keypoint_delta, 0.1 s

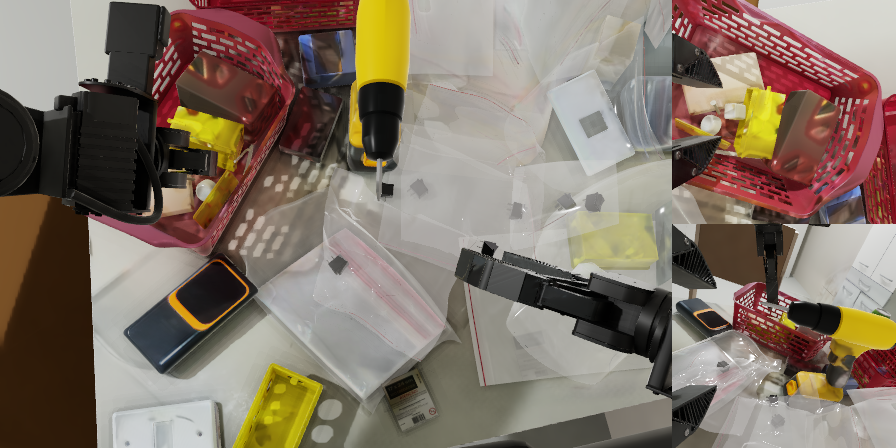R 135 670 173, -76 48 44, 59 79 18, 86. L -169 743 303, 3 94 35, 100 0 -9, 46. Camera 846, 0 95 30, 100 0 0

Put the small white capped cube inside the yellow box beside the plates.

R500500500502504501497497499 L500534512491501500510501498
